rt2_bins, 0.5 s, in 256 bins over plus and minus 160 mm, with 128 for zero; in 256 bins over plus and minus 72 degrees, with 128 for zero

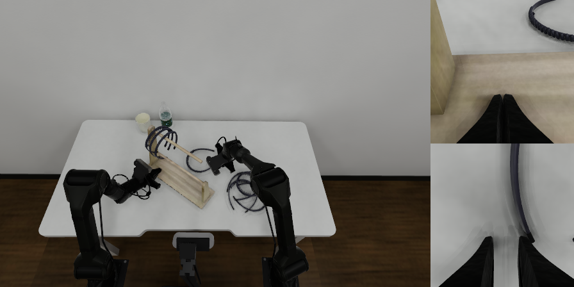R 458 -108 17, 26 15 -95, 82 49 30, 20. L 413 184 21, 71 -54 -45, -61 -79 0, 0. Camera -104 -50 982, 57 -2 -82, -1 -100 2

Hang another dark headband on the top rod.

0 114 162 128 123 136 141 206 128 128 128 128 128 128 255
